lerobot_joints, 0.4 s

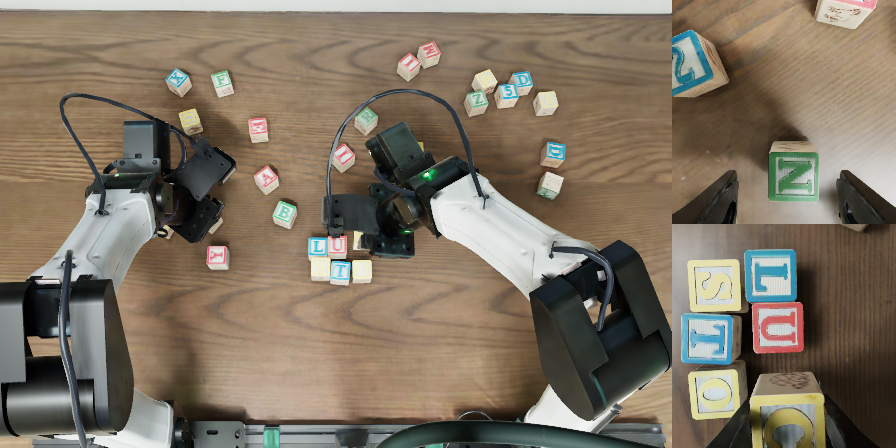R joints 29 105 67 -39 -18 -59, 301 -21 70, 4 36 -93, 100 0 4, 30. L joints 2 97 54 -29 13 37, 349 228 61, 31 -20 -93, -59 -81 -3, 48. Camera 24 36 911, 33 -2 -94, 0 -100 2
{"right_j1.pos": 29.2, "right_j2.pos": 105.3, "right_j3.pos": 67.2, "right_j4.pos": -38.6, "right_j5.pos": -17.6, "right_j6.pos": -59.1, "right_grip.pos": 31, "left_j1.pos": 2.2, "left_j2.pos": 96.6, "left_j3.pos": 54.2, "left_j4.pos": -29.3, "left_j5.pos": 12.6, "left_j6.pos": 37.0, "left_grip.pos": 49}

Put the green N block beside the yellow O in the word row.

{"right_j1.pos": 30.1, "right_j2.pos": 109.3, "right_j3.pos": 67.0, "right_j4.pos": -36.2, "right_j5.pos": -17.0, "right_j6.pos": -57.8, "right_grip.pos": 23, "left_j1.pos": 2.0, "left_j2.pos": 101.1, "left_j3.pos": 54.6, "left_j4.pos": -28.8, "left_j5.pos": 12.5, "left_j6.pos": 37.0, "left_grip.pos": 50}
